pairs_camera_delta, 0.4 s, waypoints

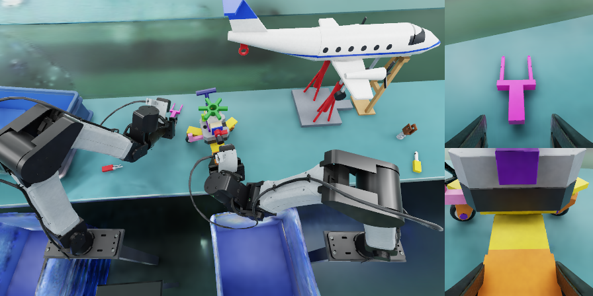R -4 31 736, -23 -62 75, 97 -22 12, 50. L -196 -108 844, 21 -48 85, 97 20 -13, 48. Camera 714, -1 -49 -87

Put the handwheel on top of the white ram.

R: position x=+1 y=+0 z=+0 rotation rx=-0.1 ry=+0.0 rz=-0.1 grip=-9 | L: position x=+0 y=+1 z=+0 rotation rx=-0.1 ry=-0.1 rz=-0.1 grip=-1
